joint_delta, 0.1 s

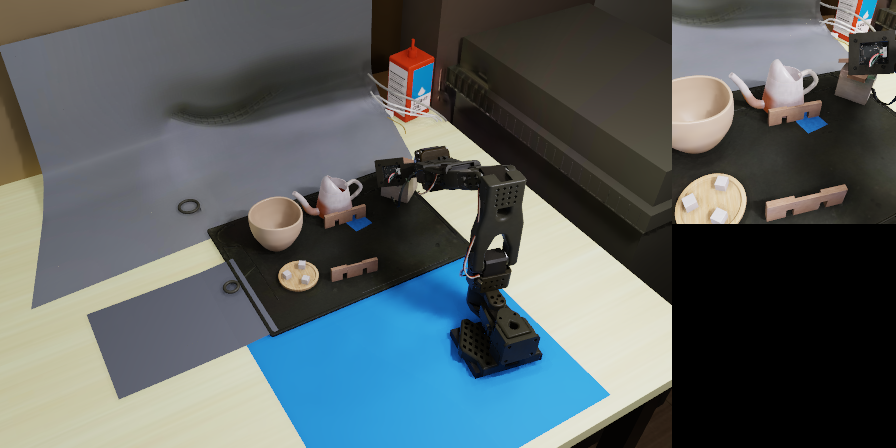R joints 3 4 32 -6 3, 314 -20 92, 86 -5 -50, -50 2 -87, 5. Camera -517 393 758, 71 -23 -66, -31 -95 0

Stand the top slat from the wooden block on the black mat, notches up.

R487424483628441495
